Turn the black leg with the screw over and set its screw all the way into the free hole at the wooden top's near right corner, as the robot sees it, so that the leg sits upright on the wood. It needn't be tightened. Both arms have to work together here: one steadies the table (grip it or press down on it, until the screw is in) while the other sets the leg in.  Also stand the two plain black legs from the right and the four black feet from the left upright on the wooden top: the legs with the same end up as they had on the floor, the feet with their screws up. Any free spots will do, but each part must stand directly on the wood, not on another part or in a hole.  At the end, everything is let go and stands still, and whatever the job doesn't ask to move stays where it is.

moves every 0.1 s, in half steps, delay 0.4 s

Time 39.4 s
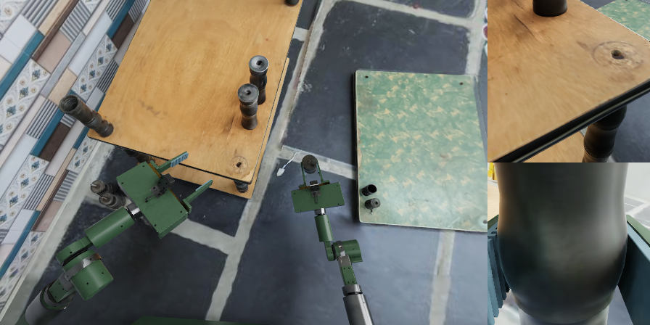C573 R546709316484496599595470514042e574679169 L467650293569534563567501426086e367672198 E500536

R441368483556490427490e517490517
R443374475558494425490e519490515
R442386467560496423490e519490515
R446400463560498423490e519490515
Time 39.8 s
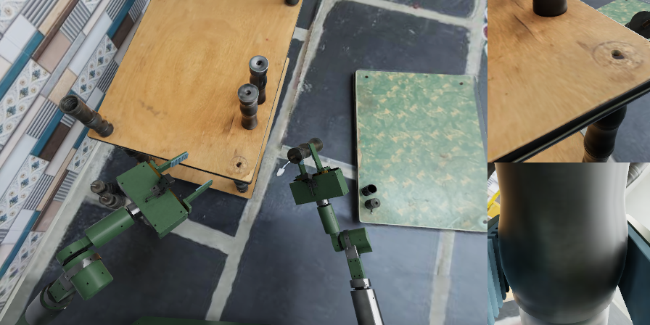C573 R535680317466475591567426504042e578677172 L467650293569534563567501426086e367672198 E500536

R452414460560500425490e519490515
R458428460562502427490e519490515
R466442464561504429490e517490515
R474452467557506435490e517490513
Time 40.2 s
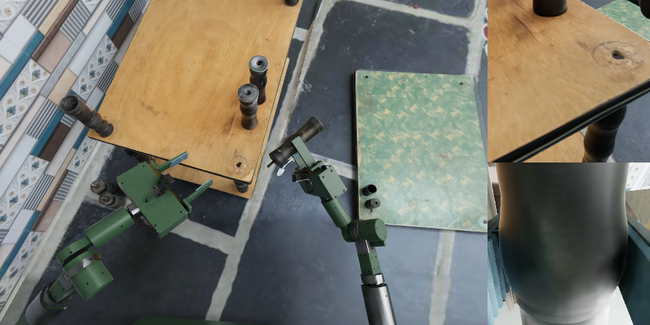C573 R523654311443464574516407467042e582675176 L467650293569534563567501426086e367672198 E500536

R481462473553506439490e517490511
R487470479547506446490e515492511
R493476482542508452490e512492509
R497482488536508460490e510494505
